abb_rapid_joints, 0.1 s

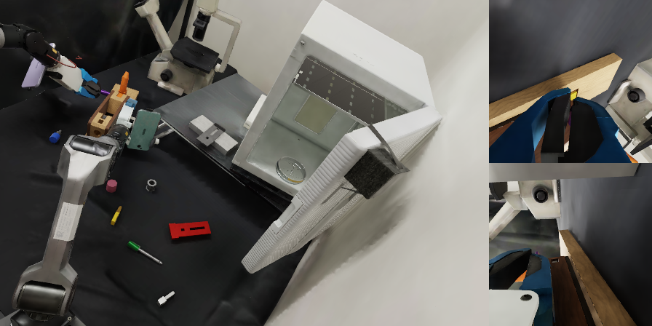R joints 33 135 -84 5 -32 -134, 615 97 78, 85 45 -25, -25 -8 -97, 0. L joints 2 111 -86 -10 35 29, 571 212 65, 66 -12 -74, 70 46 55, 0. Camera -174 -509 867, 74 13 -66, 47 -80 37
T_ROB_R: MoveAbsJ [33.0,134.9,-84.3,4.7,-32.2,-133.8], vmax, fine, tool0;
T_ROB_R: g_MoveTo 0.0;
T_ROB_L: MoveAbsJ [1.8,111.2,-86.5,-10.4,34.9,29.4], vmax, fine, tool0;
T_ROB_L: g_MoveTo 0.0;

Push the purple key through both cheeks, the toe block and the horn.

T_ROB_R: MoveAbsJ [31.8,132.9,-81.5,1.8,-32.9,-132.4], vmax, fine, tool0;
T_ROB_L: MoveAbsJ [4.0,108.4,-83.8,-12.8,35.1,33.2], vmax, fine, tool0;
